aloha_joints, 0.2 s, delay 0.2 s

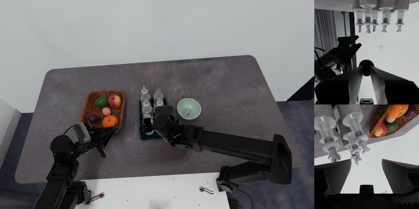R joints 61 77 55 -14 28 41, 261 -12 218, 73 42 -55, -25 90 35, 54. L joints -5 36 17 15 53 5, 213 145 240, 49 -87 -6, 87 49 0, 13. Camera -93 -15 920, 51 -3 -86, -9 -100 -1
[-0.086, 0.622, 0.290, 0.254, 0.930, 0.085, 0.15, 1.056, 1.347, 0.954, -0.244, 0.497, 0.713, 0.62]

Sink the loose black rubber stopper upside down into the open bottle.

[-0.086, 0.622, 0.290, 0.254, 0.930, 0.085, 0.00, 0.993, 1.176, 0.796, -0.093, 0.294, 0.899, 0.64]
